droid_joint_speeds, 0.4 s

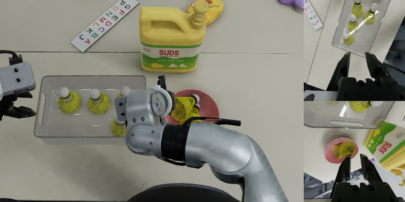R joints -99 0 89 28 -16 75 75, 341 15 114, 45 -25 -86, 89 21 40, 21. L joints -53 78 -31 31 -16 14 -87, 294 300 151, 17 -39 -90, -92 -39 0, 36. Camera 77 31 742, 38 3 -92, 8 -100 0

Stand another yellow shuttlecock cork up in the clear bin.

[0.22, 0.18, -0.11, 0.67, 0.03, -0.47, -0.33, 0.76, 0.00, 0.00, 0.00, 0.00, 0.00, 0.00, 0.00, 0.55]
